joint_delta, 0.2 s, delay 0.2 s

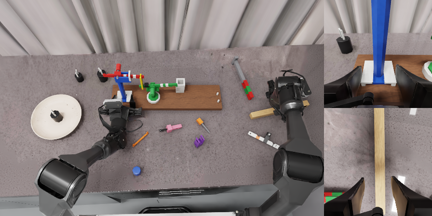R joints -11 105 -88 -15 64 72, 394 -440 64, 17 -30 -94, -97 -20 -11, 46. L joints -26 105 -48 -41 -39 24, 459 153 38, 94 -3 -34, -3 -100 0, 60. Camera 2 9 852, 45 -1 -89, -3 -100 0

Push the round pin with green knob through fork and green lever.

L467486529441471520459
